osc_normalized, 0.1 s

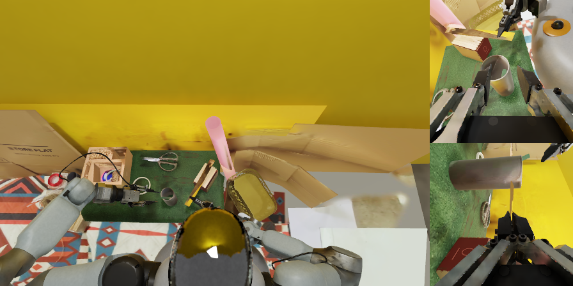R 301 117 114, 45 89 -12, 10 8 99, 2. L 278 254 178, 14 -80 -58, -97 0 -23, 35. Camera 53 3 1261, 42 2 -91, 8 -100 1

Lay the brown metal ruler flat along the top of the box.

[-0.004, -0.001, -0.013, -0.005, -0.020, -0.002, 1.00, -0.011, 0.001, -0.006, 0.000, 0.000, 0.000, 0.25]
